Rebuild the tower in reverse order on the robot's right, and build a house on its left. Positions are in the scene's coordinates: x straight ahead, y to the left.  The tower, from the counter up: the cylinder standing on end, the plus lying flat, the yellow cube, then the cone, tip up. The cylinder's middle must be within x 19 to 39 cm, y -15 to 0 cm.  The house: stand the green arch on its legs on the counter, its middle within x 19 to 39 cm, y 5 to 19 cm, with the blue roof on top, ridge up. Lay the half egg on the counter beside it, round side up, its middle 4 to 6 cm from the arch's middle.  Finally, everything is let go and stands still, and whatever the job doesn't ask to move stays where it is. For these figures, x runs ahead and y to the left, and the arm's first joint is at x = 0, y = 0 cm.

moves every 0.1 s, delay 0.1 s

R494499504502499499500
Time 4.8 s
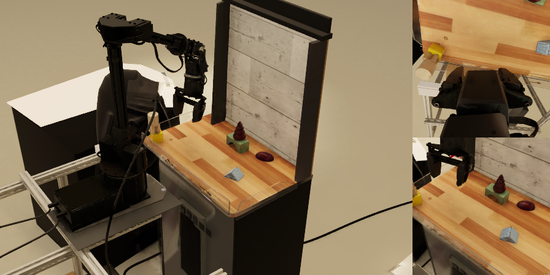C532 R491663545488598483425502566052

R487501505502497499500
R477500511504493498500
R470498516506489497500
R477500509503492499500
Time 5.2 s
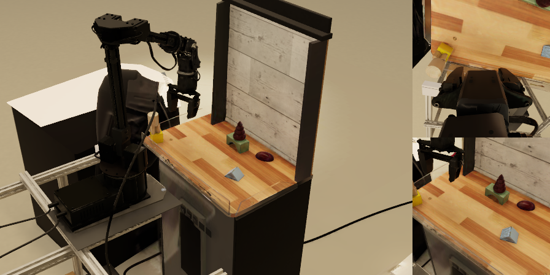C532 R488662548491599486422502563052

R478501510504491498500
R475502513506489496500
R477502510504490496500
R482506506502492498500
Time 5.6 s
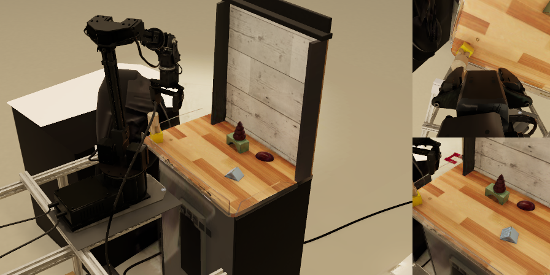C532 R478661554496600494415500552052

R484510505501494499500
R486510504500495499500
R489510503500495499500
R491509502500496499500
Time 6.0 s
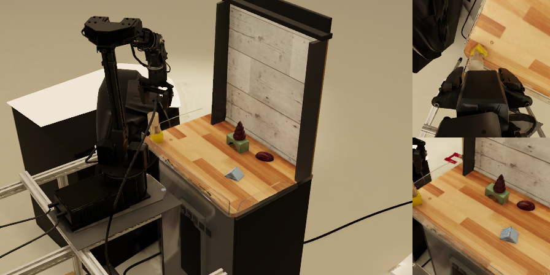C532 R471662558499600500411499545052

R494510499499497499500
R497511498499497499500
R497512498499497499500
R499507498
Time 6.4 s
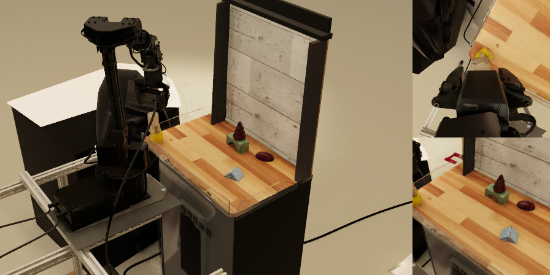C532 R469663560500600503409498542052

R502502497498499500500
R503502498
R501503498
R500504497
R501503497
R501503497
R501504498
R500504498
R500503497
R500503498
R501504498
R501504498
R500503498
R500503498
R501504497
R501503497
R501503497
R501503497
R500504498
R500504498
R501503498
R501503498
R501503497
R501503497
R501504498
R500504498
R503513496
R505522495
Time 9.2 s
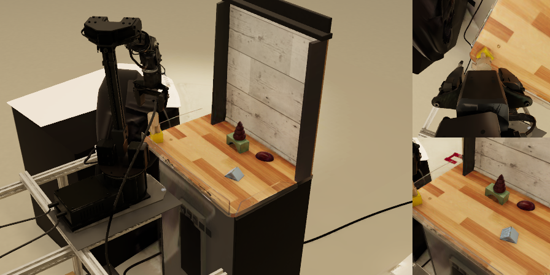C532 R468664560500600504409498541052

R505524494497500500500
R504523493496500500500
R501520495497499500500
R499518495497498500500
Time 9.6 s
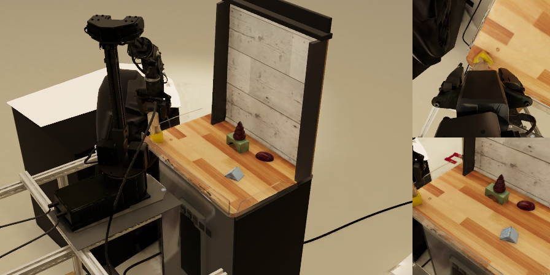C532 R470671560500600503410499543052

R499514496497498500500
R499511495497498500500
R500508495498499500460
R500506496498499500460
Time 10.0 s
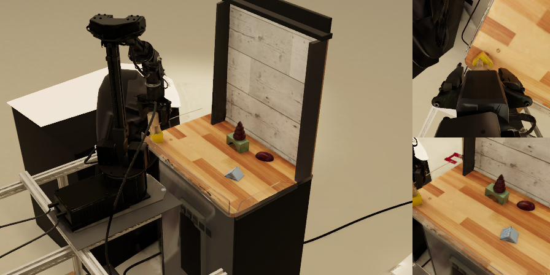C532 R470674560500600502410499543045

R500506496498499500463
R500505496498499500474
R500505496498499500474
R500505496498499500474
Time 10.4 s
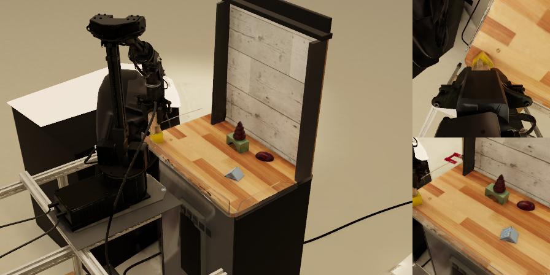C532 R470674560500600502410499543027

R501492500501499500490
R500478504503500499490
R508485490500500500490
R517495476497499501490
R520502469494500501490
R522504470497501500490
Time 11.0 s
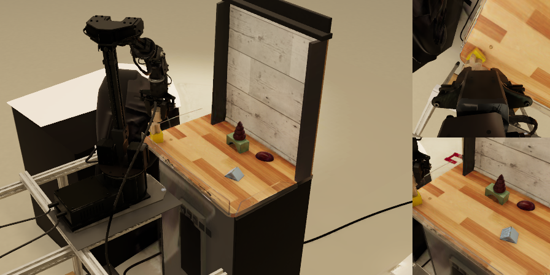C532 R473669556500600502409499542027

R526504471
R528505471500501500490
R527507472
R526508470
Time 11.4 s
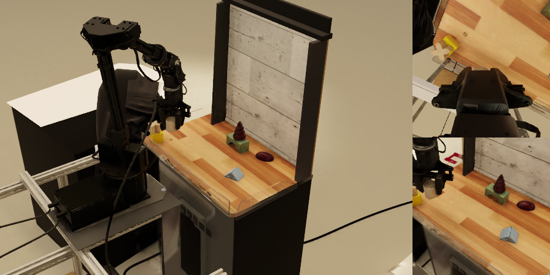C532 R483670545500600501409500541027

R526509470
R516507479
R514511480
R518516475
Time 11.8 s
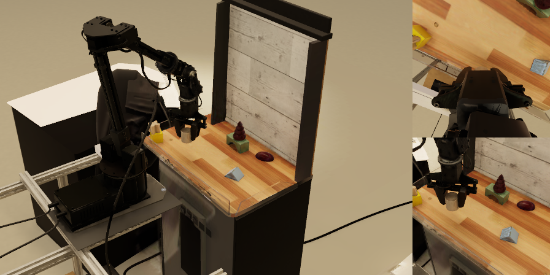C532 R492672536501600501409501542027

R520518471497502502490
R513514478497502502490
R509516482498501502490
R509517484
